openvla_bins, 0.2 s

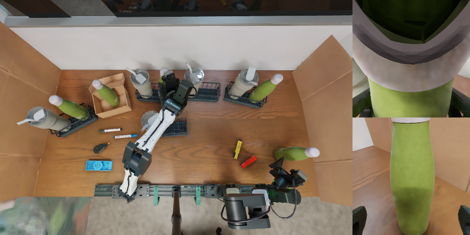R 558 235 786, 68 -63 39, 72 67 -18, 90. L -56 -185 830, -41 -68 61, 90 -41 15, 64. Camera 981, 0 -27 -96

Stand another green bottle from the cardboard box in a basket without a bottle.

128 128 128 128 128 128 255 128 129 134 127 128 128 67
